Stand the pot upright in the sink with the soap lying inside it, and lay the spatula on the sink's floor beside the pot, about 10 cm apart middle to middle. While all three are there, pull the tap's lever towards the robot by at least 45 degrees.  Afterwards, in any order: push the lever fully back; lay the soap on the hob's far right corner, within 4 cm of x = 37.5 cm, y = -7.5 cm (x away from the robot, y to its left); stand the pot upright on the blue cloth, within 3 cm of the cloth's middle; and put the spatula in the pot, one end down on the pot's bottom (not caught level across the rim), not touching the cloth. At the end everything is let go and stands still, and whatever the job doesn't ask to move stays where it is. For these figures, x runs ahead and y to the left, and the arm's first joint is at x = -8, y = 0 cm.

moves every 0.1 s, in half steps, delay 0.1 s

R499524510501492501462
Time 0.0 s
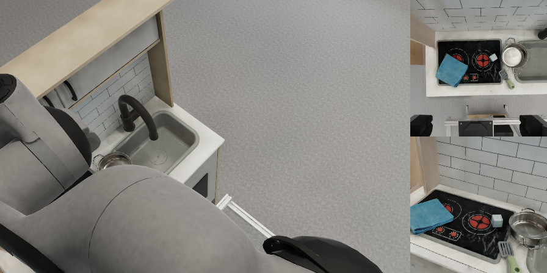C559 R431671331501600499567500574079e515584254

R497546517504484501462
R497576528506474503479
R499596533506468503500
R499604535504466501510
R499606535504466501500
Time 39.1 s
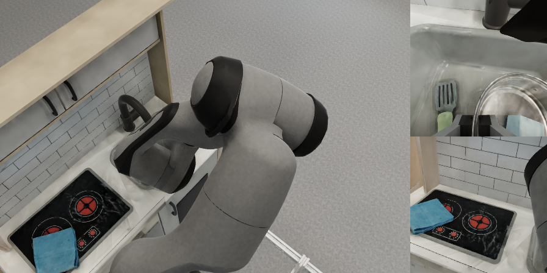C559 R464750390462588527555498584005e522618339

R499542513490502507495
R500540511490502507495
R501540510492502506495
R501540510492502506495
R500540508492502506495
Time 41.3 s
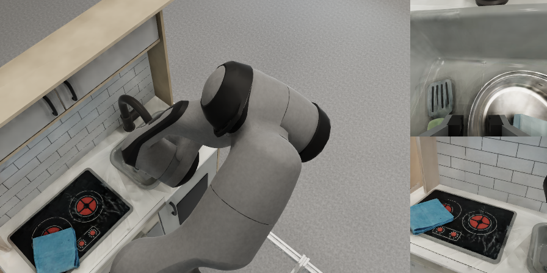C559 R464758391456588518556511582022e525625341

R497508503
hold
R499496501
R507480499
R514466494
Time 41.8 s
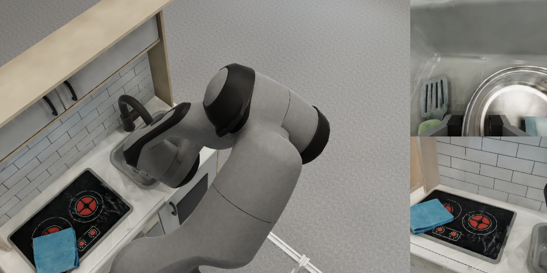C559 R463760392455587518555511582023e526627341

R523448489500502497500
R528432483497506497500
R537410477489516500500
R544396473480526503500
R548396475473536507500
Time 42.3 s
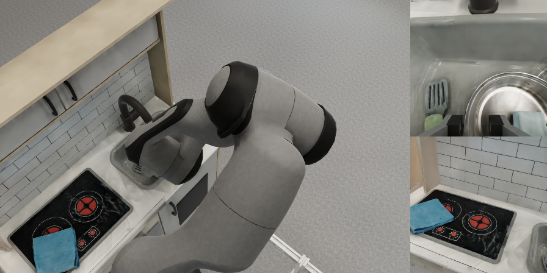C559 R466753393455587519557511581023e527621338

R551402477469542511500
R547416479467544516500
R541428479467546518500
R534438483467546521500
R525444486467546524500
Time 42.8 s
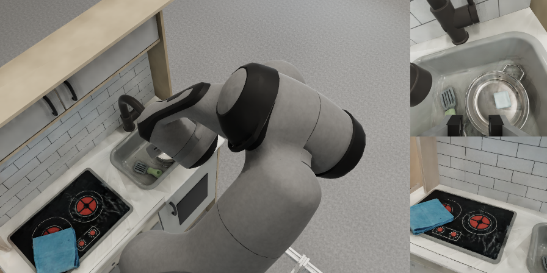C559 R475739394451586517572529563023e531609326

R517448492469544525500
R513450499467544527500
R506454506466544528500
R501456513466542528500
R492460520466542531500
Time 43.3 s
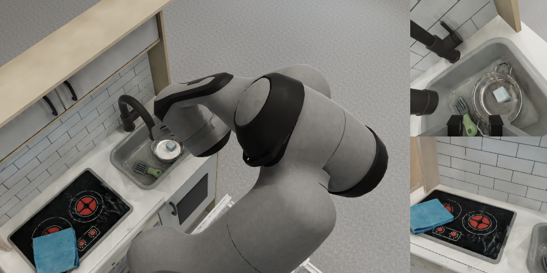C559 R478731395442580516579550537023e536607319

R484464524465540533500
R476472530465540535500
R467478535463538537500
R455488542466538540500
R445494547466538540500
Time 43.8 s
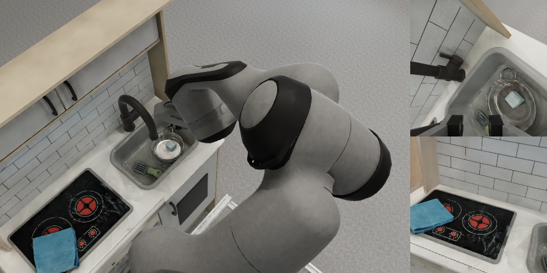C559 R476726401432572516573567508023e537608318

R429502551469540542500
R422508552472540540500
R436508541479532533500
R445508538483530525500
R453508535486528520500
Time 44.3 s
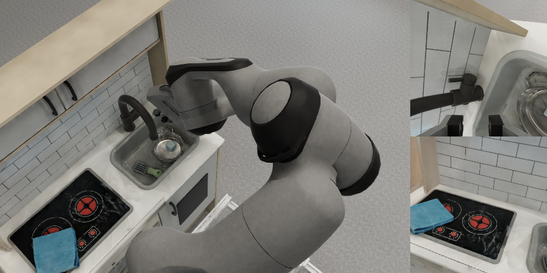C559 R466727409422559520557580485023e541618325

R456504533489528517500
R460504528489526514500
R465502524490522513500
R472500520493520510500
R475500517493518507500
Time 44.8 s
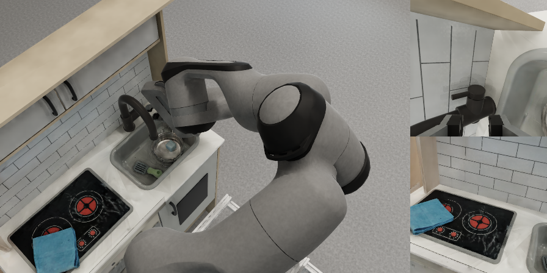C559 R460729414420554527548584475023e543627329

R476498516493518507500
R476498516493516507500
R477498514493516507500
R482496510494514506500
R486494506496510504500
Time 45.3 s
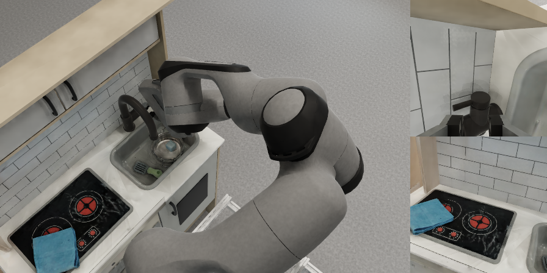C559 R457730416420552531544585471023e544631330

R490494504497508503500
R492492503496508501500
R493492501496506501500
R493490501496506501500
R494492500
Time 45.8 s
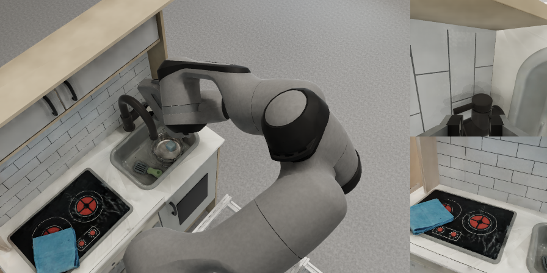C559 R456730417421551532543585469023e544633331

R496496499
R497498497
R499500496
R500500494
R501500496
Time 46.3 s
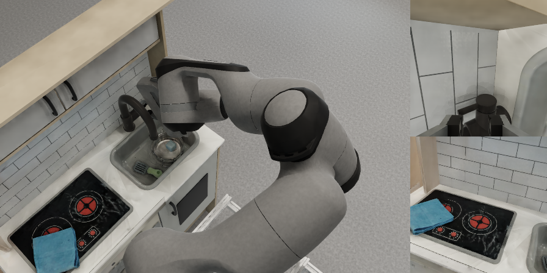C559 R455729418421552533542585467023e544633331

R501500496
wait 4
R492506503501500499536
R484512507501500499536
R470520513501500501523
R456528518
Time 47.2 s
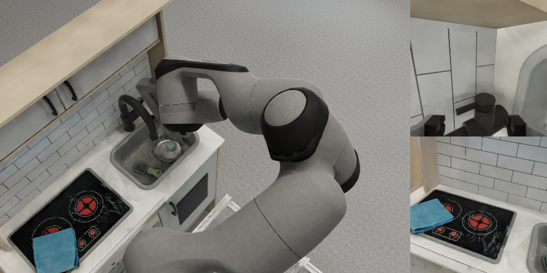C559 R455730417421552533542584467058e544634332

R458528523
R463528525
R477524523
R492524520
R503520514501498496500
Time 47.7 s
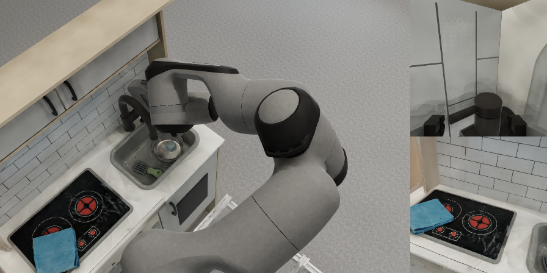C559 R448733418421552533541584465057e542638335

R510518507499498490500
R516516501494498486500
R518512496492496483500
R524512490489496480500
R530514484487496479500
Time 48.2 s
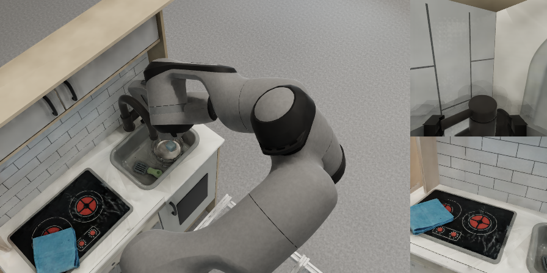C559 R449734418422554532543583464057e540637336

R534520480487496482500
R538524476487496484500
R540532475490496490500
R538538473493496493500
R533540476494496497500
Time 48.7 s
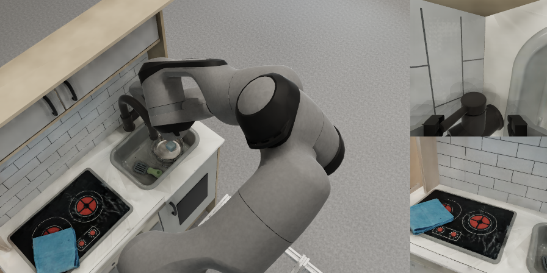C559 R452735416427562529549577460058e536629336

R524534479
R517524486
R513518490
R510512493500494503500
R508508494501494504500
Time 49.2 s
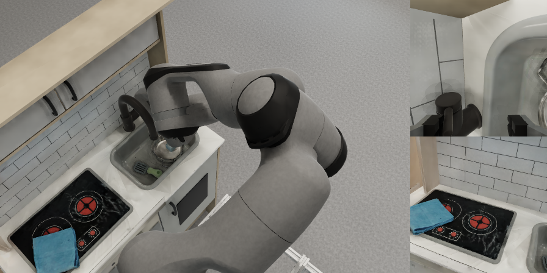C559 R455739413428564527550575457058e536630336

R500496500503494503500
R493484507503494503500
R486474511503494503500
R480466517501494501500
R484470516
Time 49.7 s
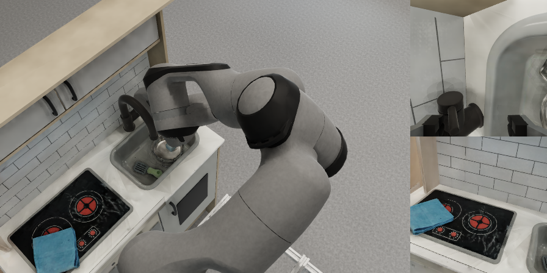C559 R454738414427563527550576458058e536629336

R492478514
R496484510
R500488508
R500492508
R501492507
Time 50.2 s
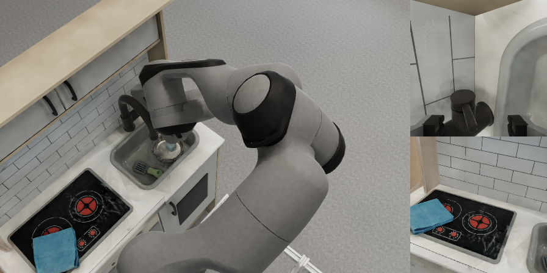C559 R453736415427563527551576459058e535627336

R501494507
R503498506
hold
hold
hold
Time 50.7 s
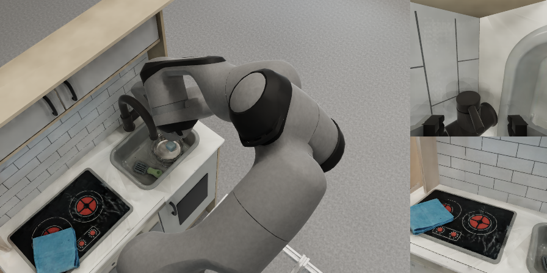C559 R453735416427563526551576459058e533626336

hold
hold
R500500500501500501465
R496496501501500501465
R493486510504500504480
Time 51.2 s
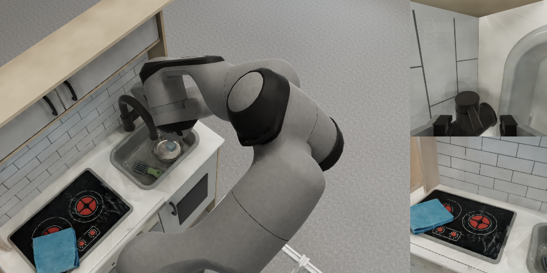C559 R453735416427563526551576459032e533625336

R489476517507500507500
R487470518511500508507
R486468517514500511500
R480468517518500513500
R479470518520500514500
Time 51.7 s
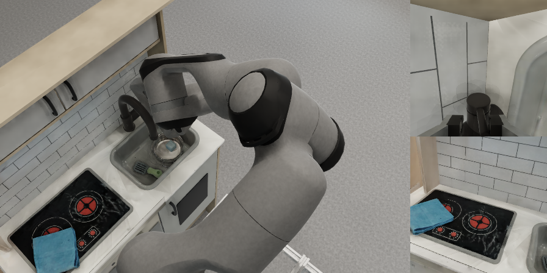C559 R452731418426561527550578461022e534625336

R479478518518502513500
R480484517517502511500
R482488518517502508500
R482492518517502508500
R480494520517504508500
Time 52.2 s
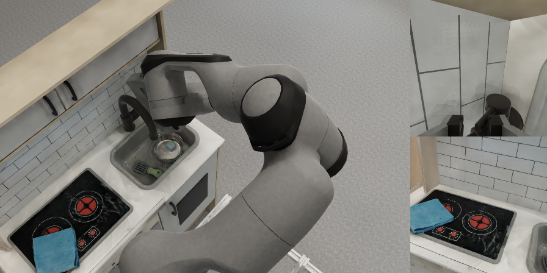C559 R449728419422556530546582466022e537629335

R483496517514504508500
R487498513513504507500
R493498510508502506500
R494498508510502504500
R494496508508502503500
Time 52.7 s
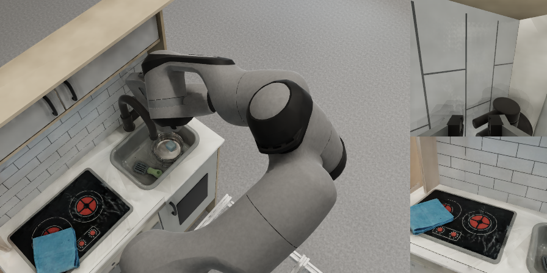C559 R448728421421553532543584468022e539633336

R494496508508502503500
R494496508508502503500
R494496508507502501500
R493496507506502503500
R493496507506502503500
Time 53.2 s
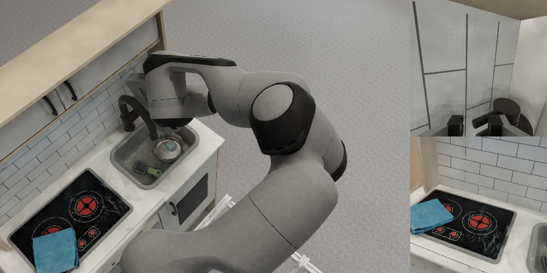C559 R448728421421552533543585470022e540634335

R493496507506502503500
R506488503506502503500
R520480497506502500500
R542470483506498497500
R565464466506492494500
R574462452504486490500
R581468436507474482500
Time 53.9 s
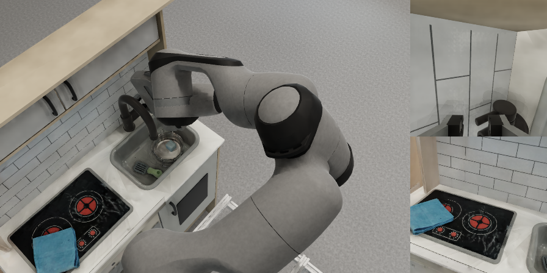C559 R453725421421551534542586471022e542631332

R582478424507464473500
R564490431504468473500
R559500429506466469500
R555506428507462467500
R555512425513456465500
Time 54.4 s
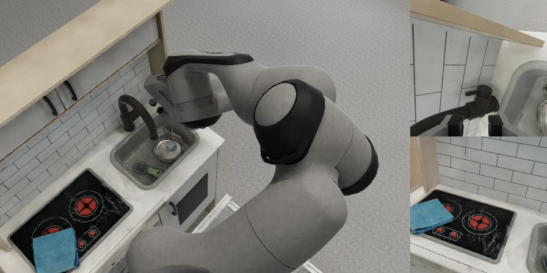C559 R465722413422558524555582483022e541617324

R559514424516452465500
R557518426521452465500
R554518429523452466500
R545522432524454467500
R538526436525454469500
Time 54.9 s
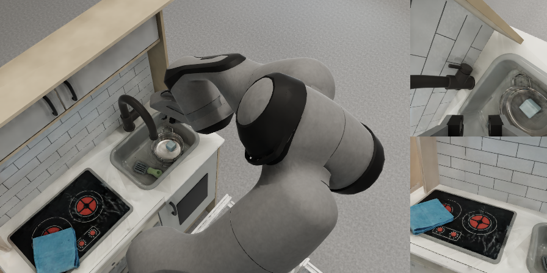C559 R473724404430570513571570509022e536608320

R530530442527456467500
R524536450531458466500
R516542459533460465500
R508546466534462463500
R499548473535462465500
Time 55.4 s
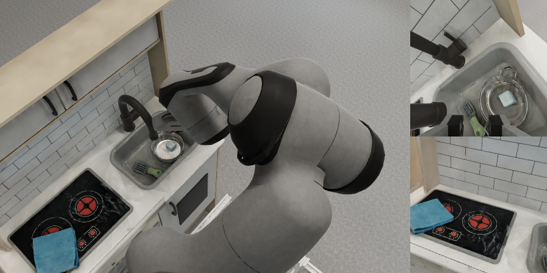C559 R477728398439578510576555536022e534605319

R494546477535464465500
R496534482527472473500
R494532486524476479500
R497530489524478482500
R499532490523478483500
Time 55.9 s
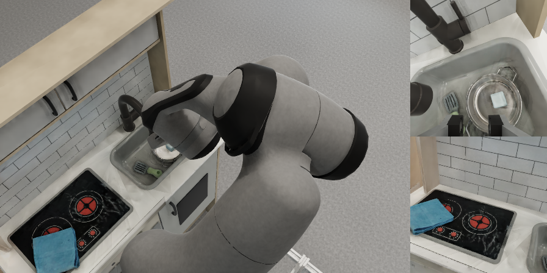C559 R476735396452586516574531559022e529606324

R496530490520482486500
R494528492518482487500
R493528493518484490500
R493528493518484490500
R492528492518484490500
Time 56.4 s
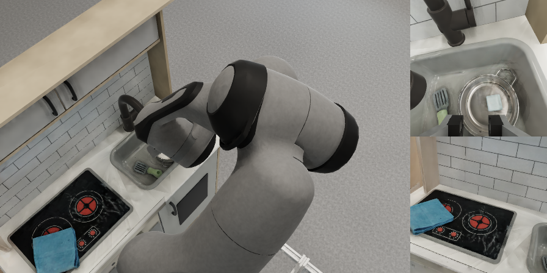C559 R475739396457588521570518569022e527608327

R494522492513488493500
R494516492510492496500
R497512492506494497500
R500508492504494499500
R500508492504496499500
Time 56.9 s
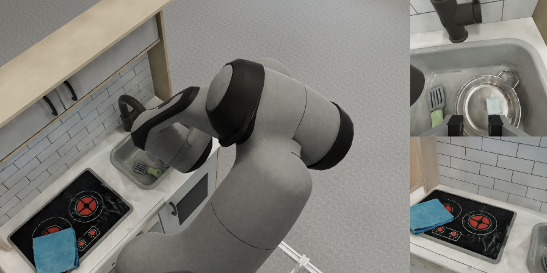C559 R474741396459588524568512573022e527610330

R500508492504496499500
R500508492
R500506494
R500504497
hold
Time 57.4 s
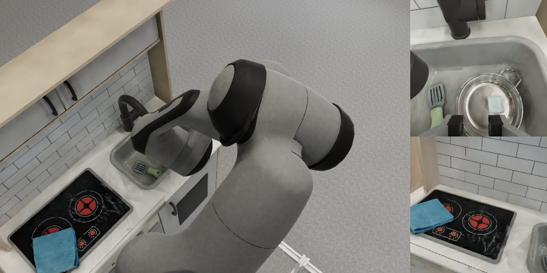C559 R474742395459588524566511574022e527612330

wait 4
R487516490500496500500
R473534482500490500500
R462552476500488500500
R456560476500486500500
R462552484500490500500
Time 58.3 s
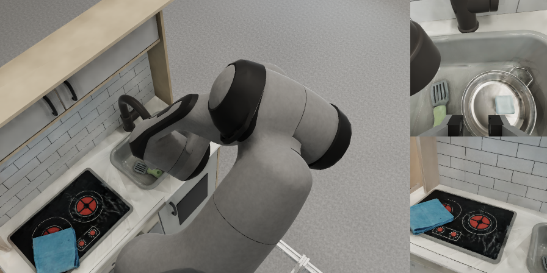C559 R471746392458588523563510577022e528614332

R469546494499492501500
R477540506
R482534513
R486528514
R486526514
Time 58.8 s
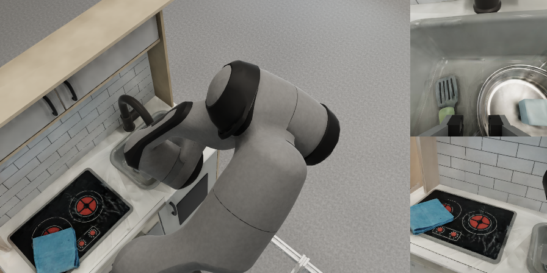C559 R466754389456588520560512579022e527621338

R487524516500498500500
R487524516
R487524516
R487524516
R492518514
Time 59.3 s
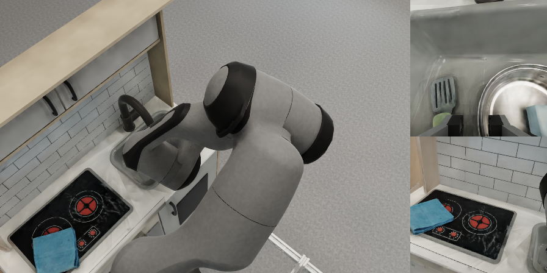C559 R464757390456588519559512580022e526624340

R493512513
R496508513
R497506511
R497504511
R496504510
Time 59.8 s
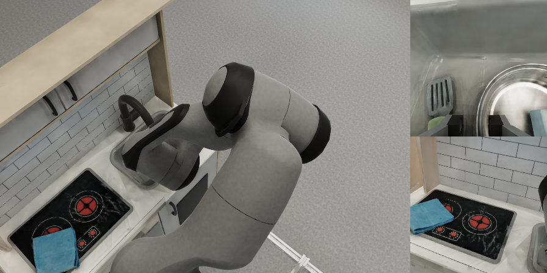C559 R464759390456588519559512580022e525626341

R497504506
R497502503
hold
hold
hold
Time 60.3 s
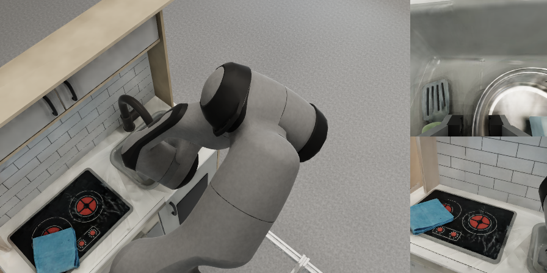C559 R463759391456588519558511580022e525626342

hold
R501498499500500500478
R501498499500500500478
R501498499500500500492
R500500497500500500493
R500500497500500500493
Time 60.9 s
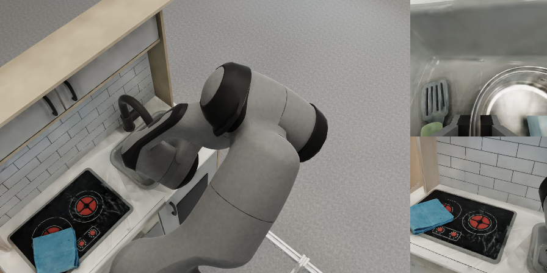C559 R463759392456588520559511580008e525626342

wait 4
R501492499503500497493
R503482497507500496493
R503476497510500493493
R503468497511500492493
R503464497514498489493
R503460497514498486494
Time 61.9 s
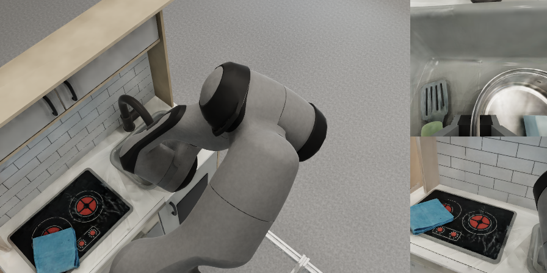C559 R463758392458588524560506580007e524626342

R504454496514498486494
R508452494514498486495
R511444489513498487495
R516438484513496487495
R513430470514492489495
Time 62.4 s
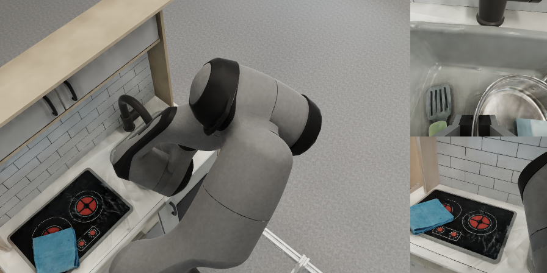C559 R464752391463587532559495581005e520621341

R507420459516486490495
R497420441513480493495
R493426425508478494495
R489440412503474494495
R483452404503472494495
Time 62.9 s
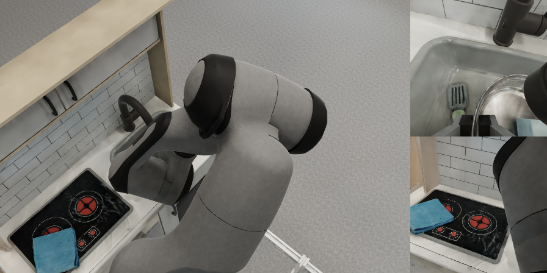C559 R463742384463586535551487585005e519613336

R486464418500476494495
R479472417500472494495
R472476418501466496495
R475478429501468496495
R466480429501462496495
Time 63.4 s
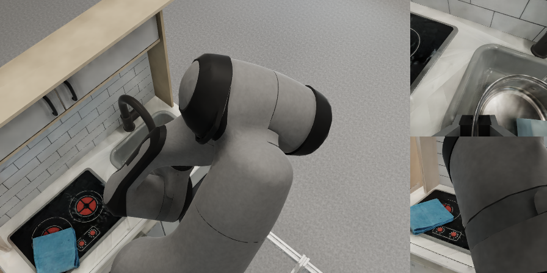C559 R457738369459587528536487592005e518607331

R459480428501456496495
R470482445501464496495
R466484443500462494495
R460484441500456494495
R450484434499448493495
